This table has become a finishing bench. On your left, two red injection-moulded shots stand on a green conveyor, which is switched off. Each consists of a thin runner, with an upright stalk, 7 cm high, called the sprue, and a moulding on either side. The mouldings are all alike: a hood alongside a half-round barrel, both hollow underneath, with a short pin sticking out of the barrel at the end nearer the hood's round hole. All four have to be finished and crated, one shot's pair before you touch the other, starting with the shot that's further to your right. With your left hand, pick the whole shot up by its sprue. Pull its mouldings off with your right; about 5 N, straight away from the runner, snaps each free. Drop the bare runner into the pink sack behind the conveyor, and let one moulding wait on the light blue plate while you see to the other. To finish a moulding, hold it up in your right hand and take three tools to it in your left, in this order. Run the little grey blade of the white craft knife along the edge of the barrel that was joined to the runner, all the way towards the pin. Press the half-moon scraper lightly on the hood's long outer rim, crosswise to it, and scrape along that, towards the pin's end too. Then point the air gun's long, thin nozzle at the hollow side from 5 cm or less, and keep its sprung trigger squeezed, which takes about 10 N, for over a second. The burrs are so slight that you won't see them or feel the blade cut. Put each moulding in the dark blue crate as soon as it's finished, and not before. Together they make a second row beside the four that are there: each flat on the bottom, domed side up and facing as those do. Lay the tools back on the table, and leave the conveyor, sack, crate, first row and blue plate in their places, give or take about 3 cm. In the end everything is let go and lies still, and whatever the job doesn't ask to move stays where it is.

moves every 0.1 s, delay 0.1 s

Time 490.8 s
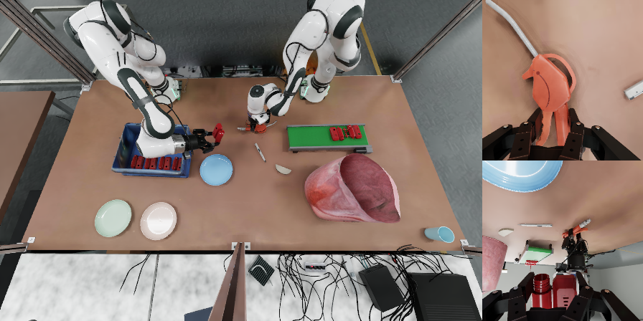C570 R464706356576550541452501588064e368606419 L516760401501600500485501401043e585607437

L501460490501527498490
L501460485501538497490
L500462482501545496490
L499464478501551495490
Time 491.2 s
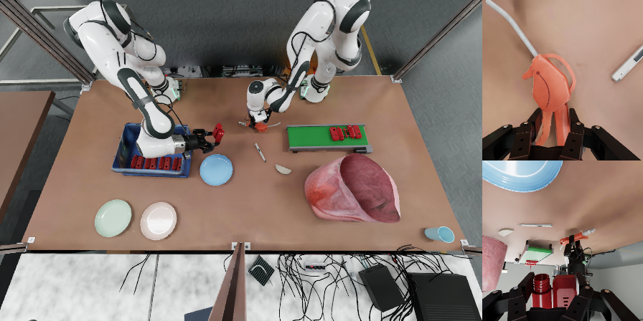C570 R464706356576550541452501588064e368606419 L517752401505600502456504410043e589603439

L499467474499554494490
L499468471498555494490
L499469470497555494490
L500470468495556494490
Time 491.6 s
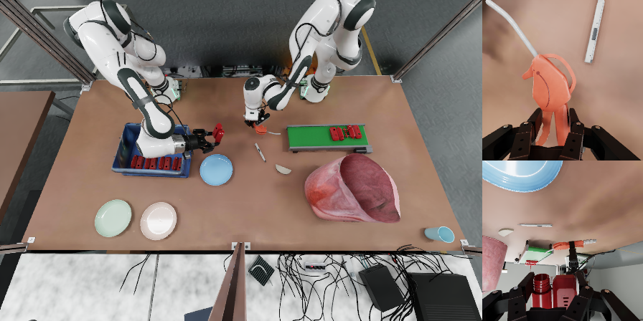C570 R464706356576550541452501588064e368606419 L518744397510599500415509447043e592602440

L501470467494556494490
L501470466493556495490
L502469466492556495490
L503469466492556496490
